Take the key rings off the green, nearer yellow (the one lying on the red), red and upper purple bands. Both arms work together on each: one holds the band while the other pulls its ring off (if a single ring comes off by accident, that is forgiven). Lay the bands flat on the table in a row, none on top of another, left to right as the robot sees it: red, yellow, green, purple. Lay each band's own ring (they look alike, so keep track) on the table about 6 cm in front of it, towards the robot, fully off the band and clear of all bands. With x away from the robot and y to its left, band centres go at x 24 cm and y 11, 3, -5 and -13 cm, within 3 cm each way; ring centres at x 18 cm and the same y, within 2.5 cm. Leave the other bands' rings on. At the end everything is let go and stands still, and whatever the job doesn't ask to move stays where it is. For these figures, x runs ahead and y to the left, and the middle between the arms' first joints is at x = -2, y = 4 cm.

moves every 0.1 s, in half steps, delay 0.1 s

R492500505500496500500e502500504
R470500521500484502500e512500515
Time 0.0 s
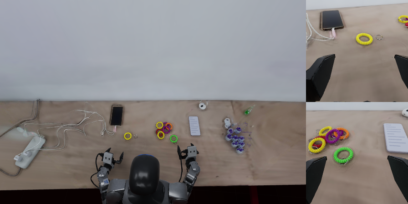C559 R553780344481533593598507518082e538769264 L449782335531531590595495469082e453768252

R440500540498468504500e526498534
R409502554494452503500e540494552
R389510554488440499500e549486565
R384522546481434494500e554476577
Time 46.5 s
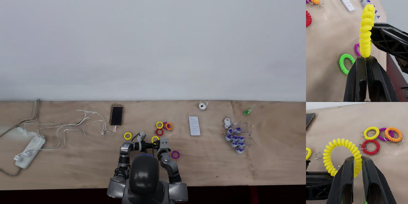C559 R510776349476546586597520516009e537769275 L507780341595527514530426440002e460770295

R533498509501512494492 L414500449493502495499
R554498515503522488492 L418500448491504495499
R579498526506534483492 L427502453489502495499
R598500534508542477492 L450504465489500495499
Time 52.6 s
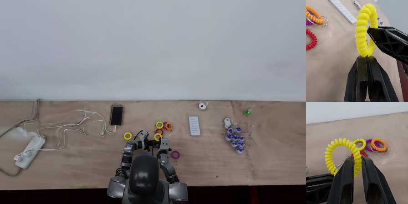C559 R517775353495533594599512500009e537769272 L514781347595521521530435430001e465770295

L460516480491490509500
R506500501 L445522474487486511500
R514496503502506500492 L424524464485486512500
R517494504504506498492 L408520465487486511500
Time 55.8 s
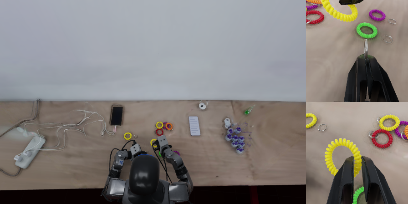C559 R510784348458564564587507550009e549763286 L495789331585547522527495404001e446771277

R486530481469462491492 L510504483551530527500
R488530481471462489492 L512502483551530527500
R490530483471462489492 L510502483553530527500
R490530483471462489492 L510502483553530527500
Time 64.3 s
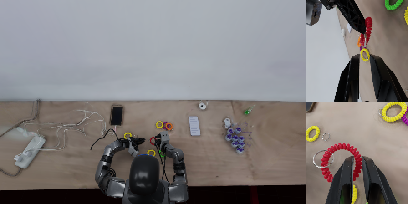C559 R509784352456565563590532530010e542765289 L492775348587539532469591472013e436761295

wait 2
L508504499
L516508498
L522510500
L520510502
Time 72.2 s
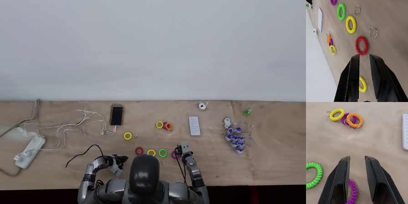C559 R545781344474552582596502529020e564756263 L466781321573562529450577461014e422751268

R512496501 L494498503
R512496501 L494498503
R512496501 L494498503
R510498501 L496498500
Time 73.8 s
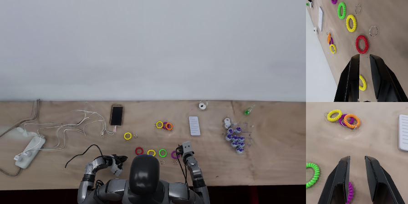C559 R547781344475551582596501528020e564755263 L466781322573562529451577460014e422751268

hold
hold
hold
hold
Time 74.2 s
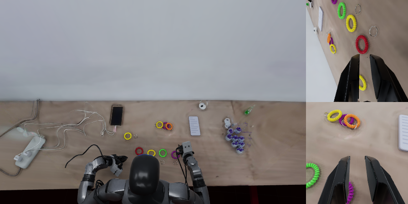C559 R547781344475551582596501528020e564755263 L466781322573562529451577460014e422751268

done
